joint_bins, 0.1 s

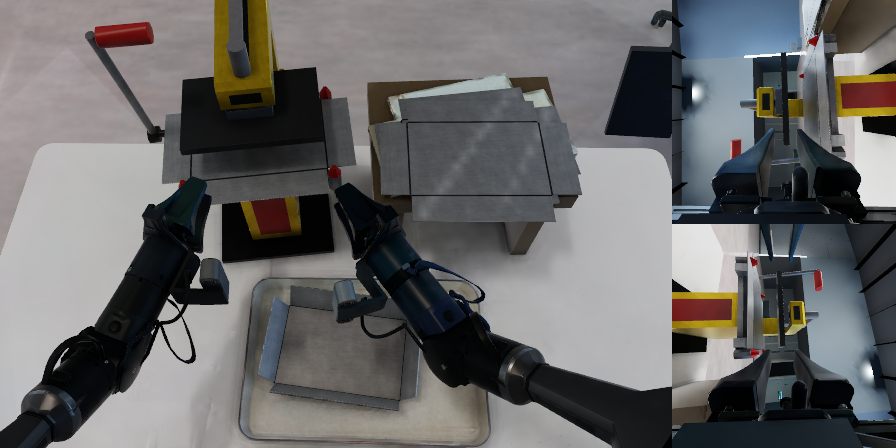R joints 47 97 -49 15 -49 -100, 362 20 277, 81 59 7, -4 -6 100, 28. L joints -13 73 -28 9 -42 85, 364 202 283, 95 -31 2, 3 4 -100, 27. Camera -3 2 878, 49 4 -87, 3 -100 -3

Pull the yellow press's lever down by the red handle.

115 119 139 108 125 142 71 130 128 105 120 158 133 140
